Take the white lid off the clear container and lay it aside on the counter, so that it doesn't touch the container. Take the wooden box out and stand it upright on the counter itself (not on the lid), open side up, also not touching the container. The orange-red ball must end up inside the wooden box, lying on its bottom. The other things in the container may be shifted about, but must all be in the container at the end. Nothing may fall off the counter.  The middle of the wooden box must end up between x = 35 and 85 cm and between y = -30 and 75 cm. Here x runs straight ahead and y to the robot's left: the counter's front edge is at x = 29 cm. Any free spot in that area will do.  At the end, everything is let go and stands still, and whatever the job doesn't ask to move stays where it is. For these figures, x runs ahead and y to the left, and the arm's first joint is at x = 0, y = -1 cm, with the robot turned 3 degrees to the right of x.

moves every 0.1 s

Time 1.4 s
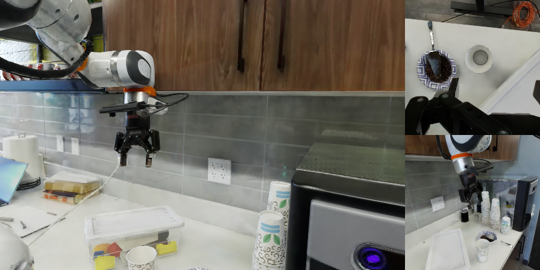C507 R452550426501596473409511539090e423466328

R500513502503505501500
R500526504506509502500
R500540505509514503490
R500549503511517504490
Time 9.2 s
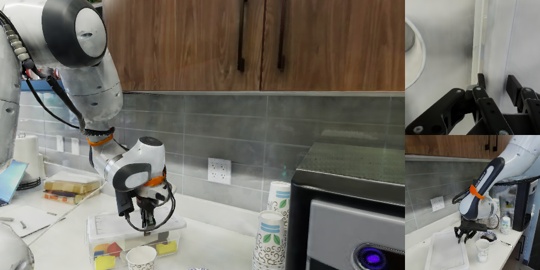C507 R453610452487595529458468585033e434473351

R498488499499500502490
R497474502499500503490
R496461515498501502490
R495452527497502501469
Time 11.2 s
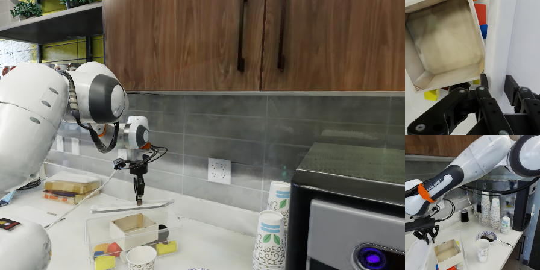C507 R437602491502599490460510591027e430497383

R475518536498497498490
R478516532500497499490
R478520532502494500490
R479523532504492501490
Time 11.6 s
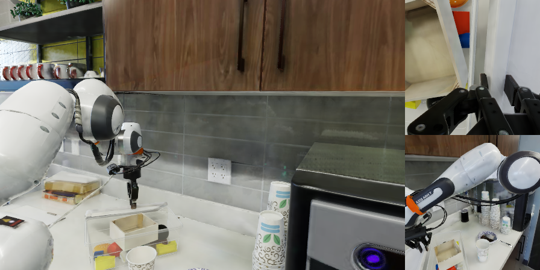C507 R429609498504599488455513588027e427508390

R483520529505492502490
R486523531508488504490
R488526532511485507490
R491529531512483509490
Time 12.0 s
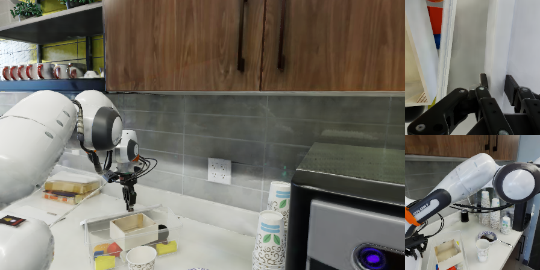C507 R423618505504600494443507582027e426515394

R494532528512483510490
R497533523512484511490
R498532518511486512490
R498523512508490510490
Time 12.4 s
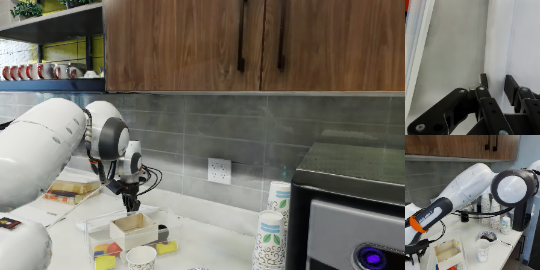C507 R423629511496600504431494572027e429519396

R498516511507493510490
R497510511507494510490
R496508510507494509490
R497507509506496509490
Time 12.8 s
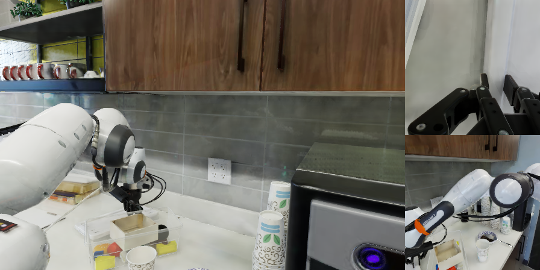C507 R423634513490599508426487566025e433523396

R498505508506497508490
R498504508505498508490
R499504507505499507490
R499504507505499507490
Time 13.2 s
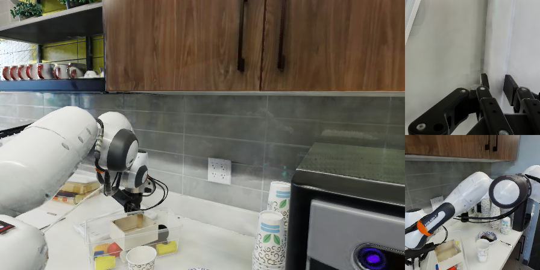C507 R423637513486598510425483564025e435524397

R499504507505499507490
R499501506505500506490
R500500505504501505490
R500500504503501505490
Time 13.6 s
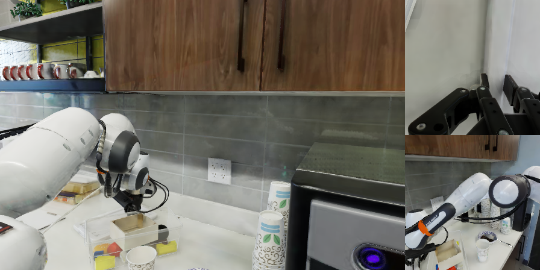C507 R422638514484598512424480562025e436525397

R500500504503501504490
R500500504503501504490
R500500504503501504490
R500500503502501504490
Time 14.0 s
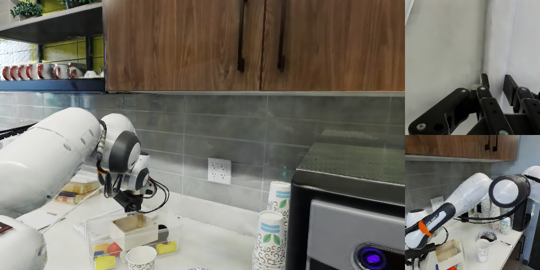C507 R422638514483598513424479562024e436525396

R500500503502501503490
R500500503502501503490
R500500502501501503490
hold
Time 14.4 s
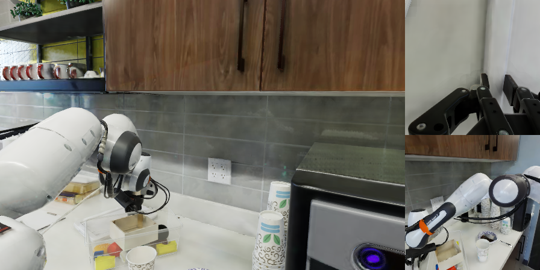C507 R422638515481597514425476562024e437525396

hold
hold
hold
hold
R500500500500500500517
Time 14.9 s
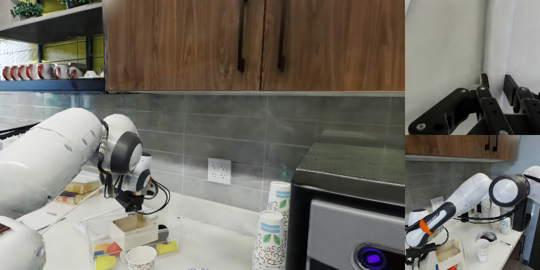C507 R422638515480597515426476562025e437525396

R500500500500500500517
R500500500500500500517
R500500500500500500516
R500498501500500499508
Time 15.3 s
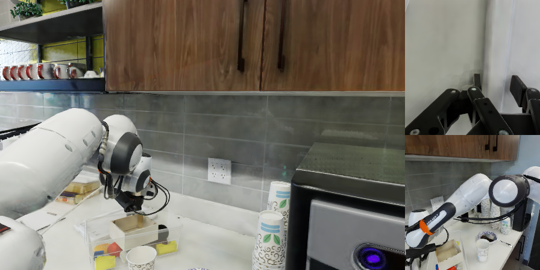C507 R422638515480597515426475562042e437525396

R502498500
R502498500
R502498500
R502498500
R502498500
R502498500
R502498500
R502498500
R502498500
R501498500
hold
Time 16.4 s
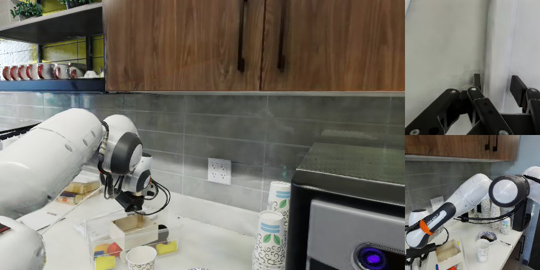C507 R423638515480597515426475562042e437525396

hold
hold
hold
hold
hold
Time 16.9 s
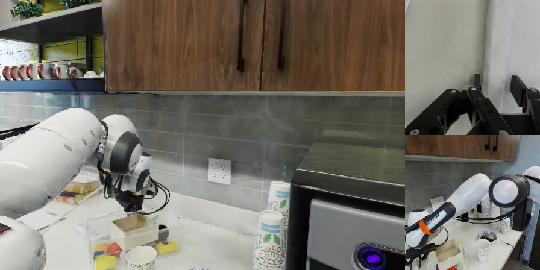C507 R422638515481597515425476562042e437525396

R501487498499496499500
R501474496498491497500
R500455494497485495500
R499442492497480494500
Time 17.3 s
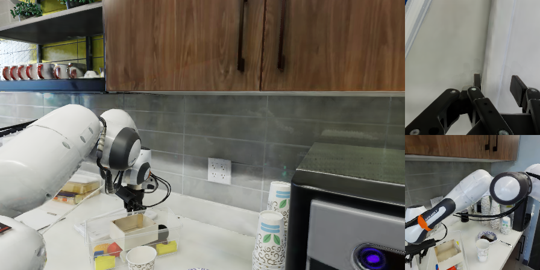C507 R423633514483598511421480558042e437523396

R498438488496477493507
R498441484496475493507
R498451478496475493507
R499461473497474493500
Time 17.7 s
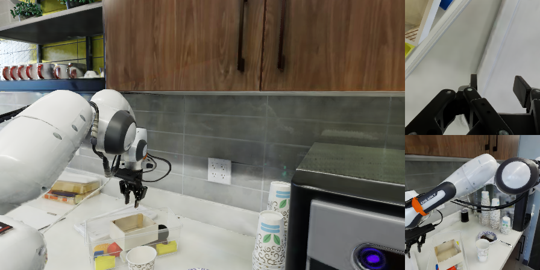C507 R424611510492600503408491537051e434512392

R499474469498474495500
R498483465499473498500
R498489461499472499500
R500492458500472500500
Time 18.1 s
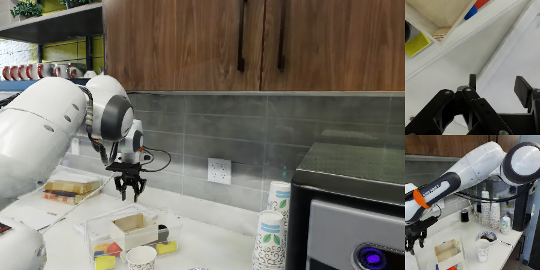C507 R424605502496600499401497513052e434504387

R501495455500472500500
R500497453502471501500
R499500452502471501500
R498502450503471500500
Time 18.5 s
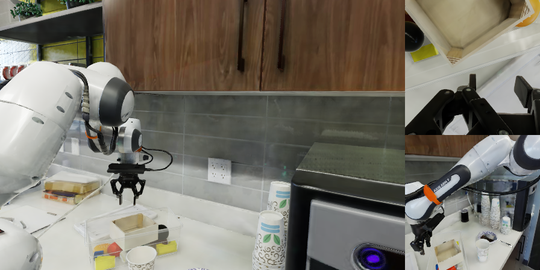C507 R426604490498600496401497487052e437495380

R498502450503471500500
R498502450504471500500
R498501450504471500500
R499500453504473500500
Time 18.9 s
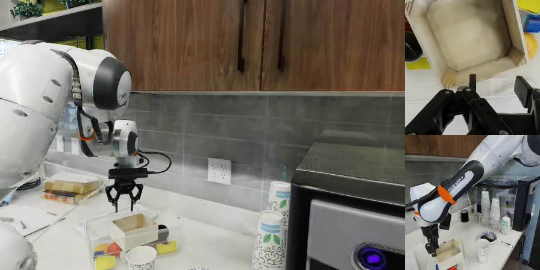C507 R427605478500600496407498464052e438487373

R498499464504479501500
R497498471504482501500
R496498477504483501500
R495499480505484501500
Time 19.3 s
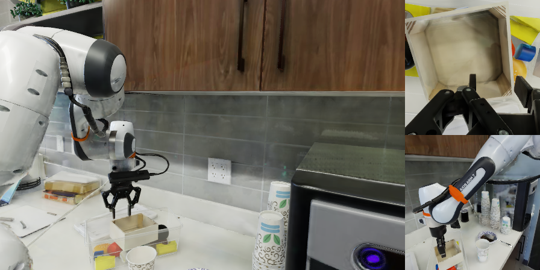C507 R428606467501600495414499449052e437482366

R495499484505486501500
R495499487505488502500
R495498490504490502500
R495498493504491502500
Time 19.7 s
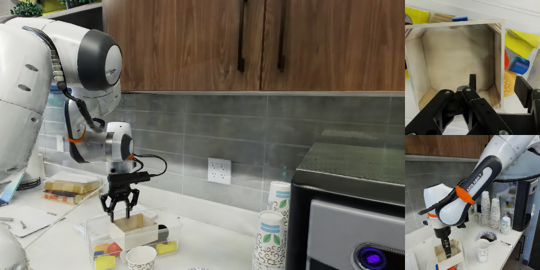C507 R428606461503600495420499440052e436479362

R494498494504491502500
R493498495505491502500
R493498496505492502500
R493497499504493502500
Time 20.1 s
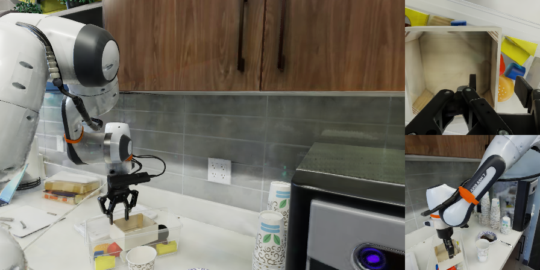C507 R428606459503600496424500436052e436478360

R494497501504495503500
R493497504504496503500
R493497505504496503500
R493497505504496503500
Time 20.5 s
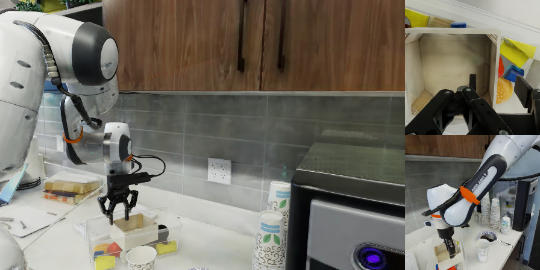C507 R429606458504600496424500435052e435477359

R492497505504497503500
R494498504504498503500
R495499502502499502500
R497499500
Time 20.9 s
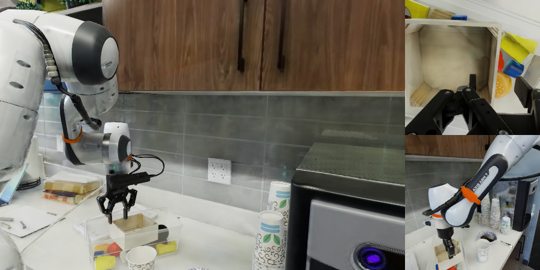C507 R427606459502600499426500433052e436477359

hold
hold
hold
hold
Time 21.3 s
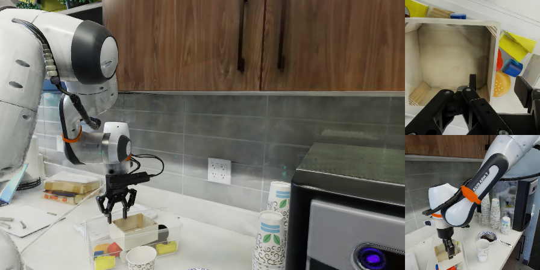C507 R427605459501600499426500432052e436477358

hold
R502511498
R503520496500501500500
R504526496
R505527497
R504525500
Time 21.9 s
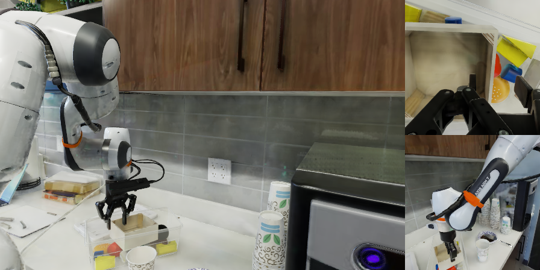C507 R427610457500600499426499433052e436477359

R504523503
R503520504
R503518505
R502517505
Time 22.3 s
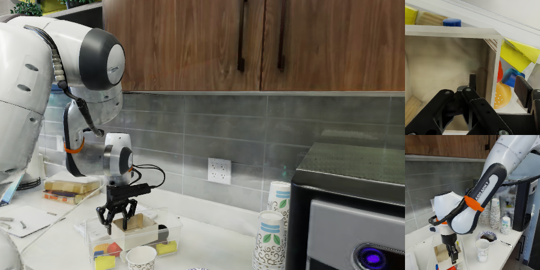C507 R427615456499600499426499432052e438479361

R502517505
R501517505
R501515505
R500512505
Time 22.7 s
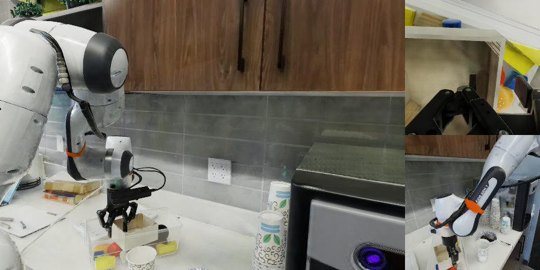C507 R428617456499600499426499433052e439480363

R500510505
R501508505500502497460
R501507505500502497460
R500506505500501498460
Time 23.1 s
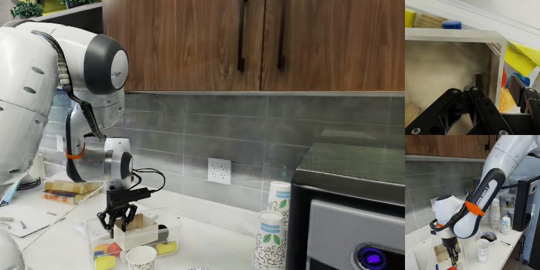C507 R428619456501600499425500433034e439481364

R500504505500501499461
R501502505500500500471
R501501504500500500480
R501500502500500500490
